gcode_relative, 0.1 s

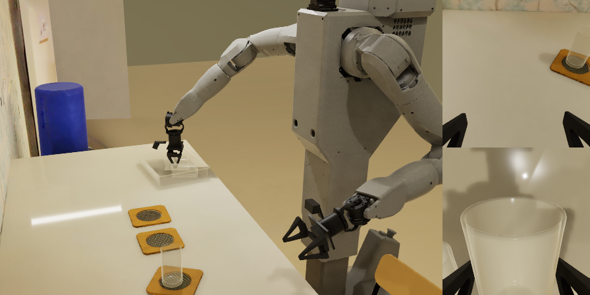R 410 -690 37, -1 1 -100, -39 -92 0, 72. L 366 385 187, 93 -1 -38, -1 -100 0, 89. Base. Head -12 57. Camera 964 1439 912, -32 -88 -34, -94 34 0

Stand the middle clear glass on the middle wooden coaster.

T1 G91 G1 X-0.7 Y-0.2 Z-1.6 A0.0 B0.0 C0.0 S73.0
